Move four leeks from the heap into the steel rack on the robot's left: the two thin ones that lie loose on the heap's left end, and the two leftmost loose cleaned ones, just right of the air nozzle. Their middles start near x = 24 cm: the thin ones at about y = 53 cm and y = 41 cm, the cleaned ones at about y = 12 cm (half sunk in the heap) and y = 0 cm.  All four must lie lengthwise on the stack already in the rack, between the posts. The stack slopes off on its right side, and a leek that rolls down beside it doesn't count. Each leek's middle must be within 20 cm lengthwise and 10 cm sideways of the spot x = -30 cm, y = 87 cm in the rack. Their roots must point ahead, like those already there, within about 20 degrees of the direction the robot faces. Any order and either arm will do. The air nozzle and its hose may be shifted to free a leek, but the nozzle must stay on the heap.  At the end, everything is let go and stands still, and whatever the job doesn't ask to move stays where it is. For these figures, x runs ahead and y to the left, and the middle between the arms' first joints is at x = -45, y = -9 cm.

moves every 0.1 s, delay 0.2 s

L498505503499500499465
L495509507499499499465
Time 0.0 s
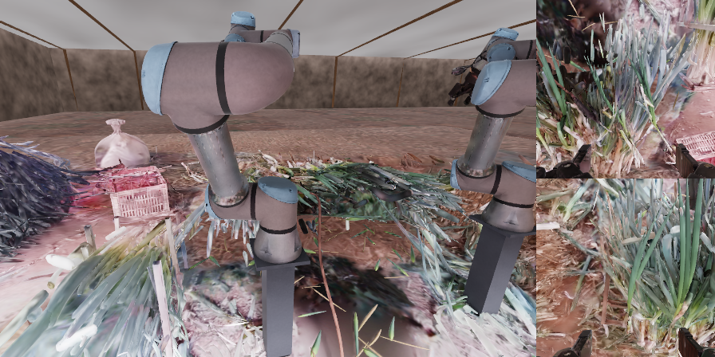C518 R720516577489587548403502475088 L472516521489587548403500477088

L488522517497498497465
L481535527495497496490
L472551539492496494476
L465564549490495493490
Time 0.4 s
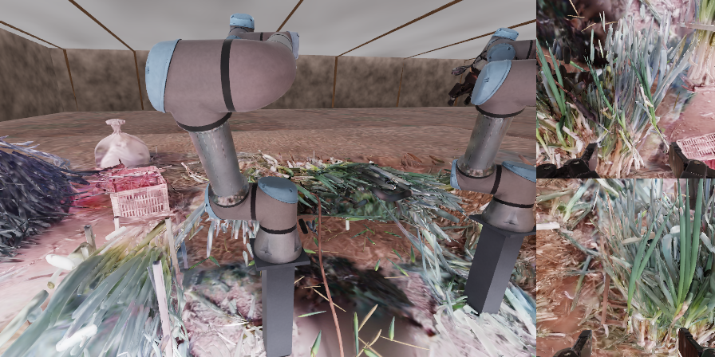C518 R720516577489587548403502475088 L471518522490588547403501476069

L459574556489494491500
L456580560488494490500
L454584562487493490500
L453585563487493490500
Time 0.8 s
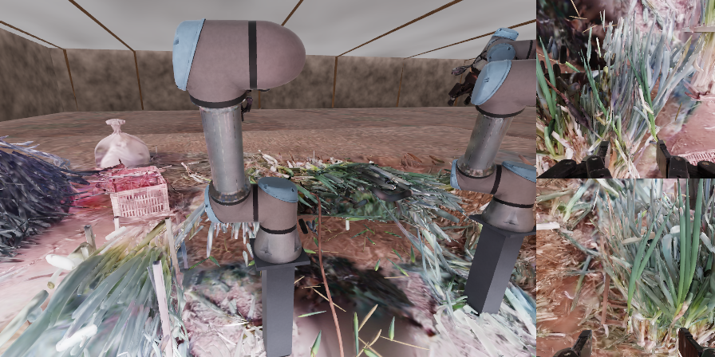C518 R720516577489587548403502475088 L464532533493592539404505472052

L452585564487493490500
L452585565488493490500
L452585565488493490500
L452585565488493490500
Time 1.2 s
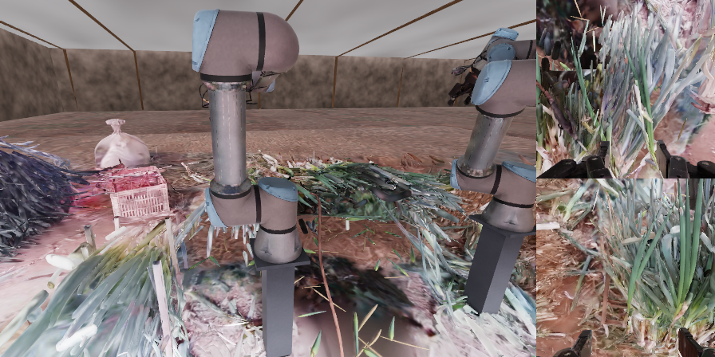C518 R720516577489587548403502475088 L453552548499596529406509466052

L453585565487493490500
L453585565487493490500
L457579559488494490500
L461572553489495491500
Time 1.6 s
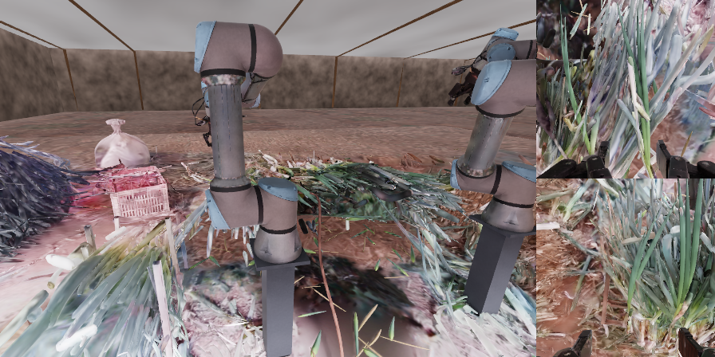C518 R720516577489587548403502475088 L441572564506598519410513459052

L469557541492496493500
L476544532494497495500
L485528520496498497500
L491517512498499498500
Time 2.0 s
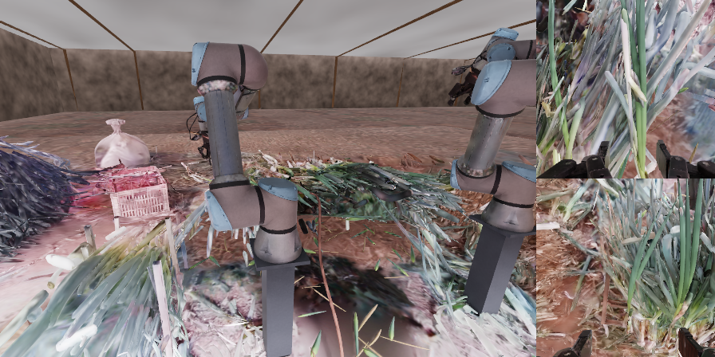C518 R720516577489587548403502475088 L431589577513599510413516454052

L495509506
L497504503
L499502502
hold
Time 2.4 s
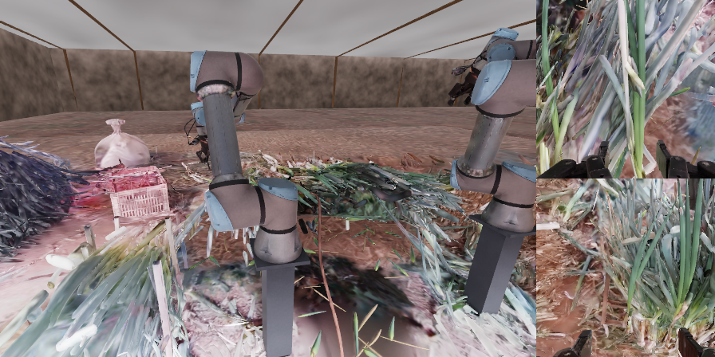C518 R720516577489587548403502475088 L429594580515599508414517452052

hold
hold
hold
L498506499500500500476
L497512498500500500476
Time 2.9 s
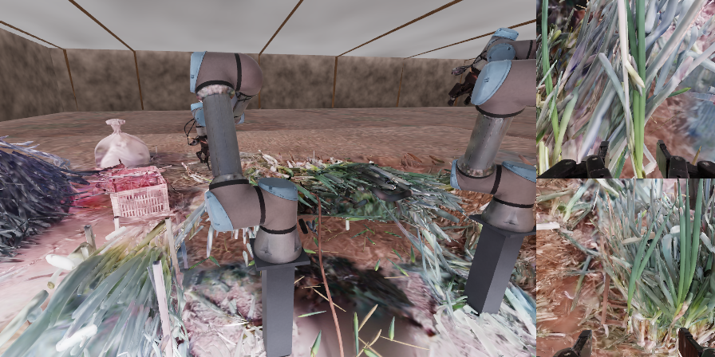C518 R720516577489587548403502475088 L428595581515599508414517452052

L495528498500500500476
L493543497
L496549498500500500487
L499550499
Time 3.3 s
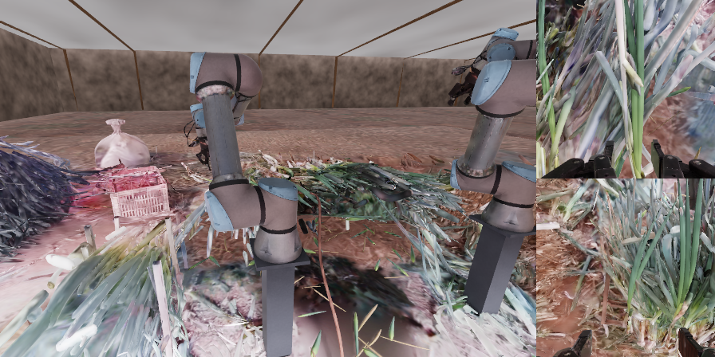C518 R720516577489587548403502475088 L428598581515599508414517452035

L502544500
L503537500
L504530501
L504525501
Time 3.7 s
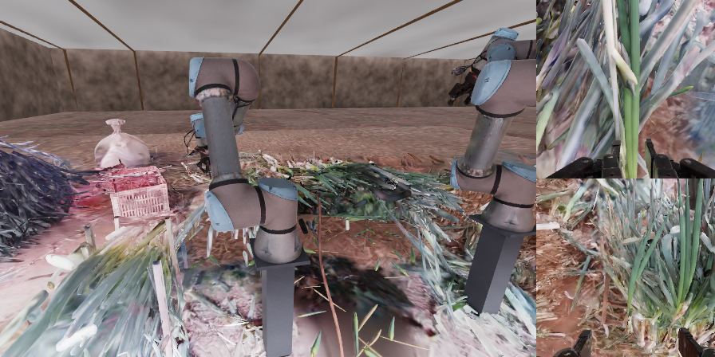C518 R720516577489587548403502475088 L427609581515599508414517453028

L504517501
L503511500
L502507500
L502504500
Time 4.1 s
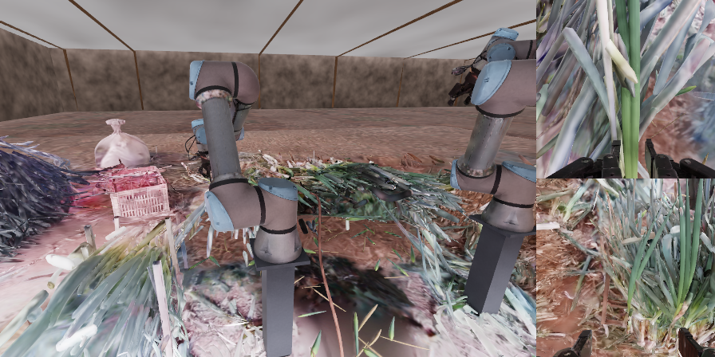C518 R720516577489587548403502475088 L427615581515599508414517453028

L502503500500500500471
L501501499500500500471
L501501499500500500471
hold
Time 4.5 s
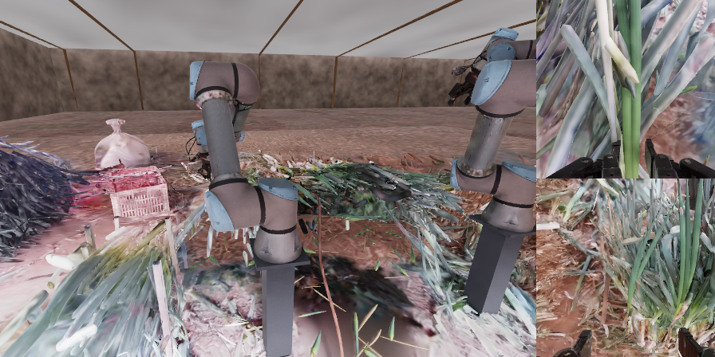C518 R720516577489587548403502475088 L428616581515599508414517453028

L500499499500500500482
L500499500500500500484
L500499500500500500484
L500499500500500500484
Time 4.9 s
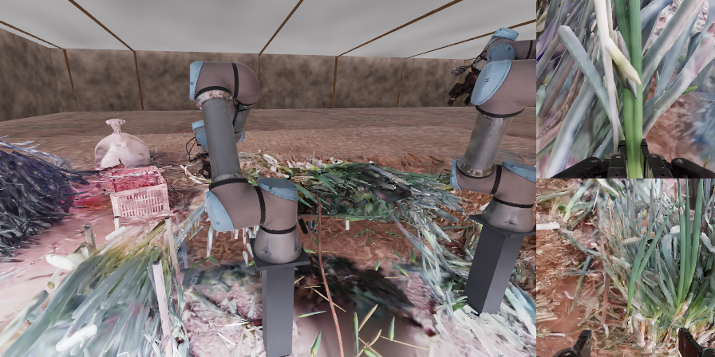C518 R720516577489587548403502475088 L428616581515599508414517452016

L500499500
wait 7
L499493500
L498486499
L496466497
L494448496
L490430488
L487418482
L479419463499502500490
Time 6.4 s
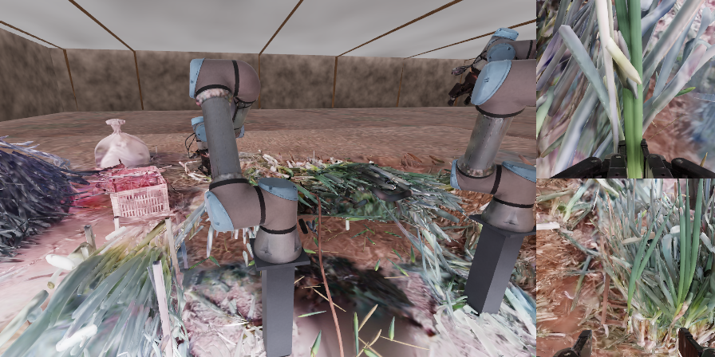C518 R720516577489587548403502475088 L428610580515599508414517452016

L472423447499503500490
L464442425498506500490
L458459408498507500490
L455477395497509500490
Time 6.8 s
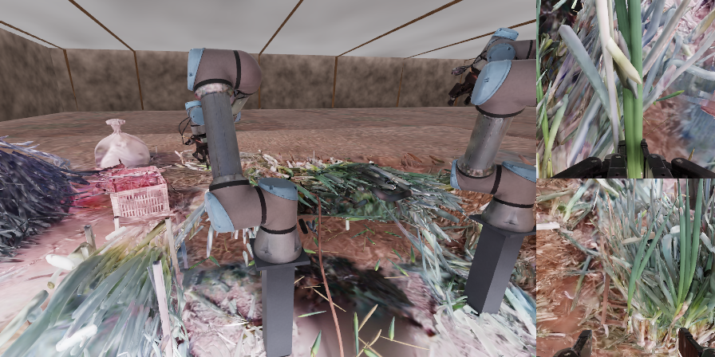C518 R720516577489587548403502475088 L423591573515599508413517453016

L453489387497509499490
L452496384497510499490
L451500382497510499490
L451502381497510500490
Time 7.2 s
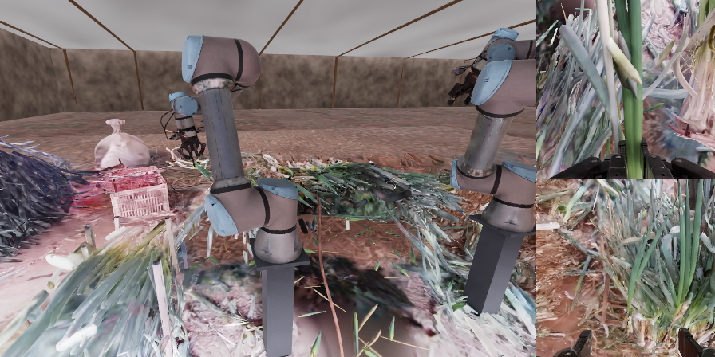C518 R720516577489587548403502475088 L413583549516599505410516459016

L451503381497510500490
L451503381497510500490
L451503381497510500490
L451503380497509500490
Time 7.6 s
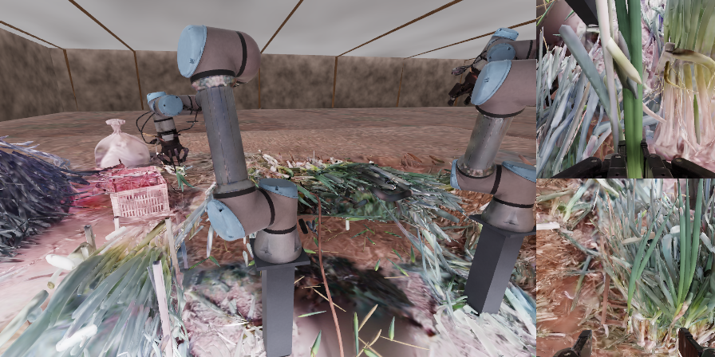C518 R720516577489587548403502475088 L401583521516599501407515466016

L452503380497509499490
L452503380497509499490
L452503380496510499490
L452505381497510500490
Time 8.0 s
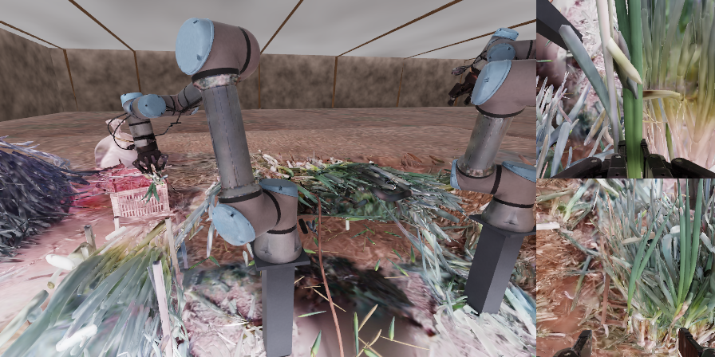C518 R720516577489587548403502475088 L389583492516599497405515474016

L451507382497510500490
L452520386497510500490
L454531389496510500490
L462551408497508500490
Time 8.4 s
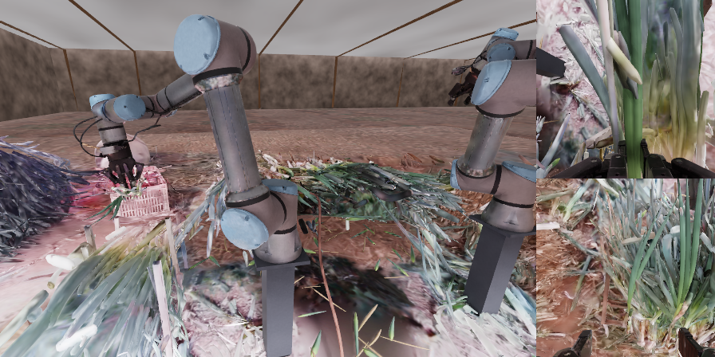C518 R720516577489587548403502475088 L377584464516599494403514481016

L469566426498506500490
L480581450499503500490
L489593469
L495592483
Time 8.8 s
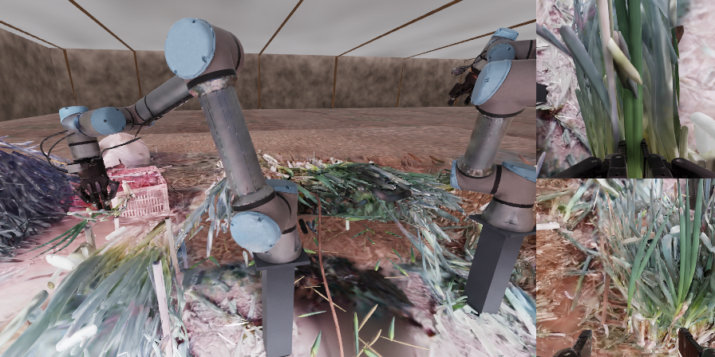C518 R720516577489587548403502475088 L368594441515598490402514488016

L499588491
L500573495
L501560497
L501547498
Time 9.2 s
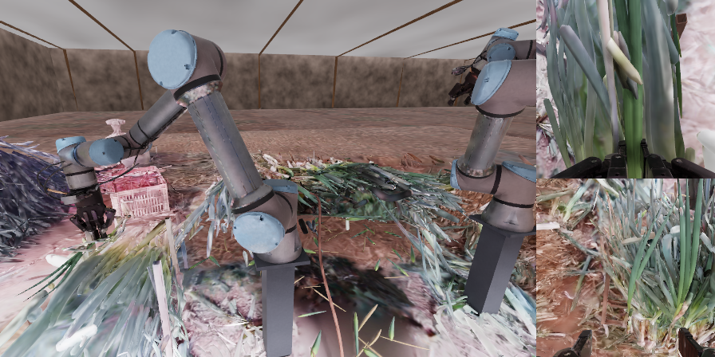C518 R720516577489587548403502475088 L365616435515598490402514488016

L502538498
L502526498
L501517498
L501510499
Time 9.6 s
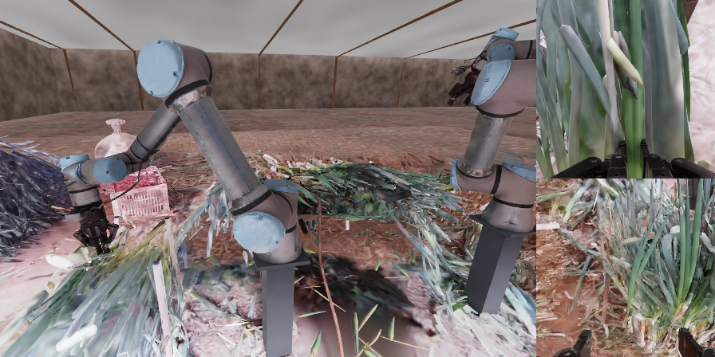C518 R720516577489587548403502475088 L365628435515598490402514488016

L501506499
L501504499
L501503499
L501503499
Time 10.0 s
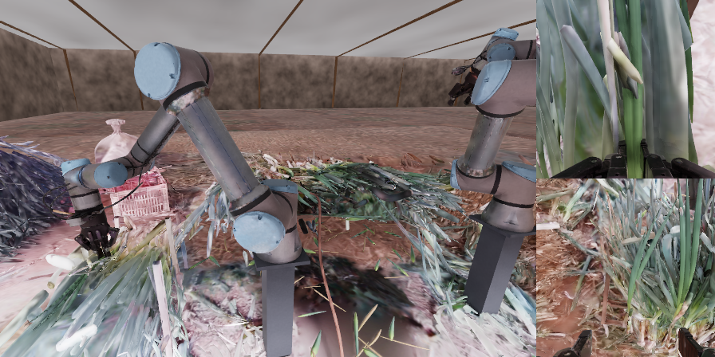C518 R720516577489587548403502475088 L365630435515598490402514488016

L501502499
hold
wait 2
L501500499500500499518
L501500499500500499518
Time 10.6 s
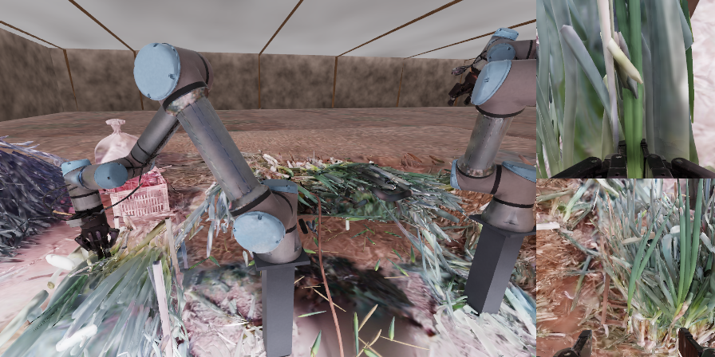C518 R720516577489587548403502475088 L366631435515598490402514488016

L501500499500500499518
L501500499500500499518
L500499500500500500514
L499498501
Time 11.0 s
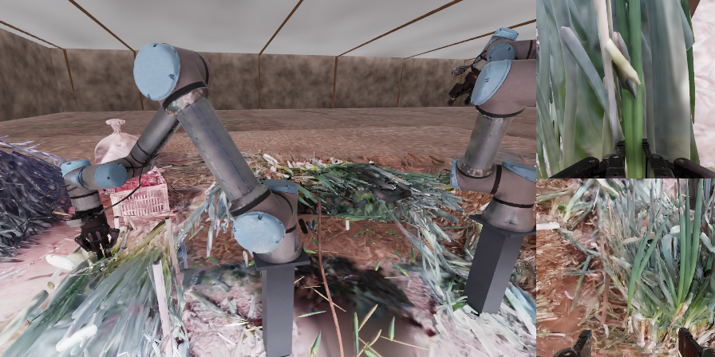C518 R720516577489587548403502475088 L366631435515598490402514488026

L499498501
L499498501
L499498501
L499498501
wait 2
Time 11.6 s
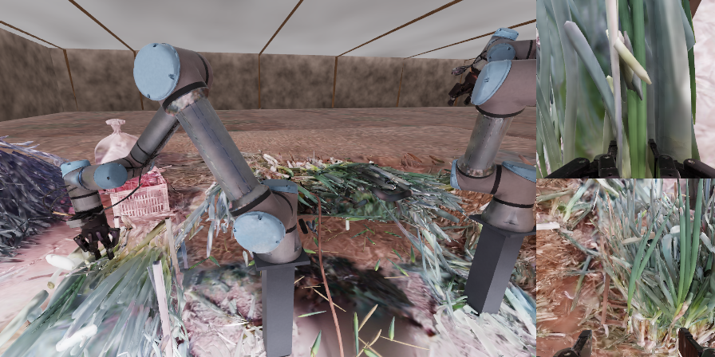C518 R720516577489587548403502475088 L366631435516598490402514488034

hold
L500494500
L501487501
L502468503
L503450505
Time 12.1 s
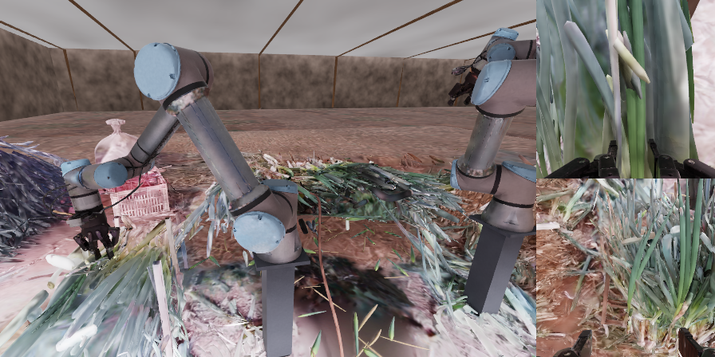C518 R720516577489587548403502475088 L366630435515598490402514488034

L506432511
L509420516
L517417529500499500519
L524417540500498500519
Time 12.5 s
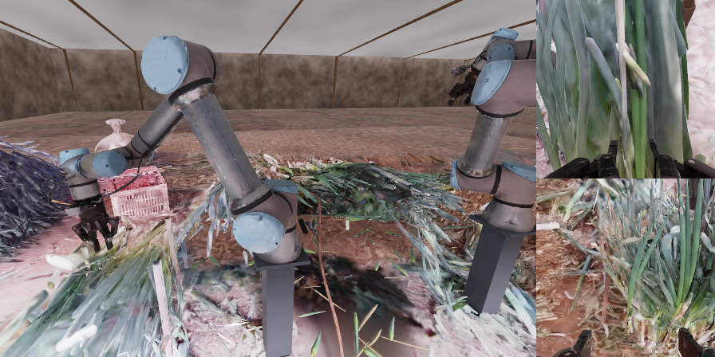C518 R720516577489587548403502475088 L366620436515598490402514488034

L536430558500495501519
L546442573500492502519
L555461585500490503509
L562477592500489503500
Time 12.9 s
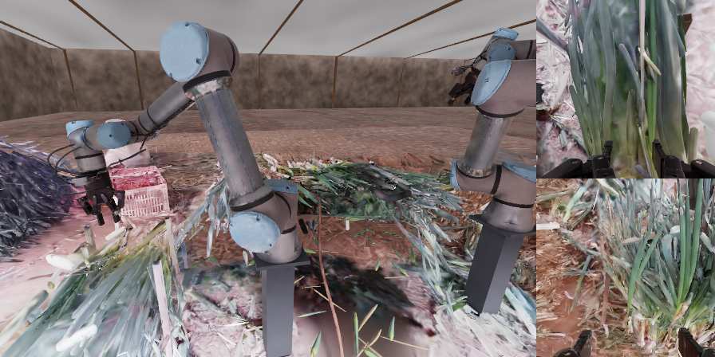C518 R720516577489587548403502475088 L371600446515598490402513487048

L566488597501488503500
L567495599501488503500
L567499600501488504500
L568501600501488504500
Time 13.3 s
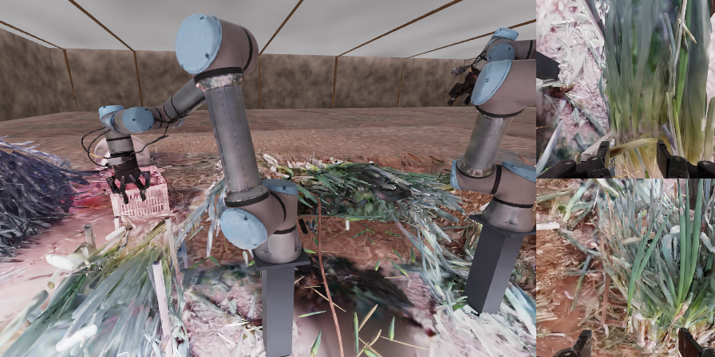C518 R720516577489587548403502475088 L384593468513599492403510478053

L568501601501489504500
L568502601501489504500
L568502601500489503500
L568502601500488503500
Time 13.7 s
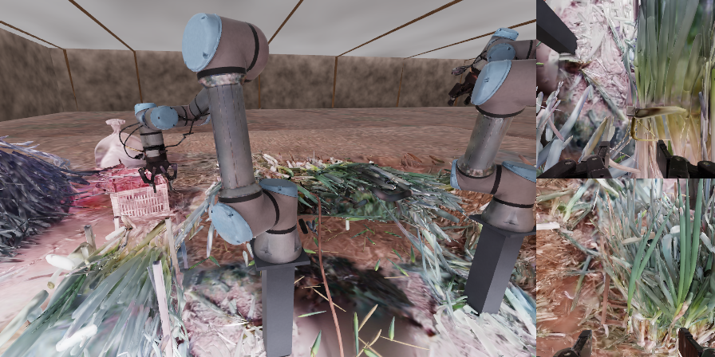C518 R720516577489587548403502475088 L400592493510599494405507469053

L568502601500488503500
L568502601500488503500
L567502602501488504500
L567502602501488504500
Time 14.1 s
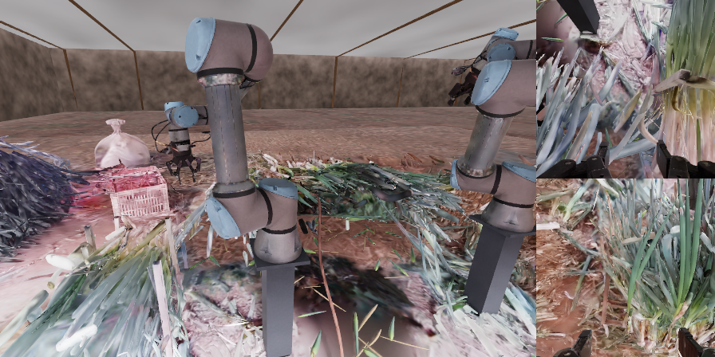C518 R720516577489587548403502475088 L416592518507600495409505460053

L567502602501489504500
L567502602501489504500
L567502602501489504500
L567502602500488504500
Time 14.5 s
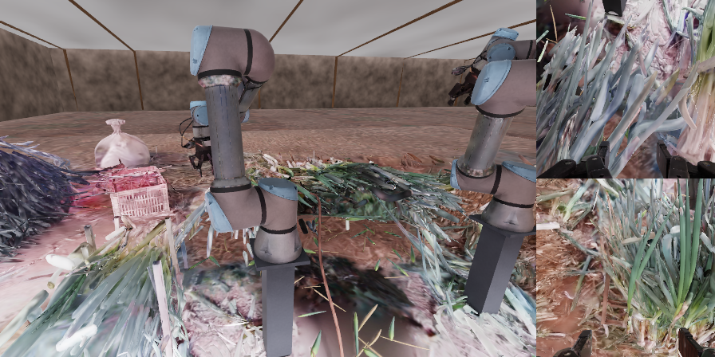C518 R720516577489587548403502475088 L431592543504600496413502451053

L567502602500488504500
L567503601500488504500
L562503593500489503500
L557503586500490503500
